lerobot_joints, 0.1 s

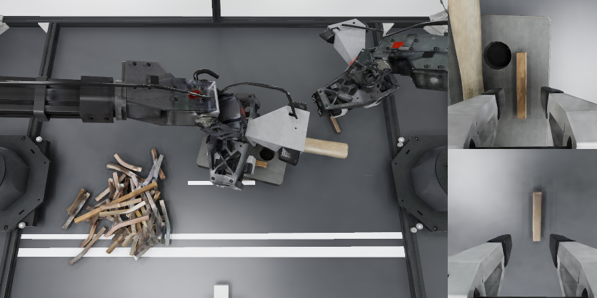R joints -36 -6 45 -2 52 39, 152 -255 66, 1 1 -100, 30 -95 -1, 32. L joints 5 22 -6 -7 56 20, 26 -56 142, -6 -33 -94, -98 22 -1, 31. Camera -131 -13 704, 29 1 -96, 0 -100 -1
{"right_j1.pos": -35.8, "right_j2.pos": -5.5, "right_j3.pos": 44.7, "right_j4.pos": -1.8, "right_j5.pos": 52.0, "right_j6.pos": 39.0, "right_grip.pos": 55, "left_j1.pos": 5.2, "left_j2.pos": 21.5, "left_j3.pos": -6.3, "left_j4.pos": -6.5, "left_j5.pos": 56.3, "left_j6.pos": 20.3, "left_grip.pos": 53}

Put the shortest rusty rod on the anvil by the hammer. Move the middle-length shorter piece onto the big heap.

{"right_j1.pos": -36.4, "right_j2.pos": -5.1, "right_j3.pos": 46.4, "right_j4.pos": -1.8, "right_j5.pos": 50.7, "right_j6.pos": 39.4, "right_grip.pos": 56, "left_j1.pos": 5.4, "left_j2.pos": 20.8, "left_j3.pos": -6.5, "left_j4.pos": -7.0, "left_j5.pos": 56.4, "left_j6.pos": 20.5, "left_grip.pos": 55}
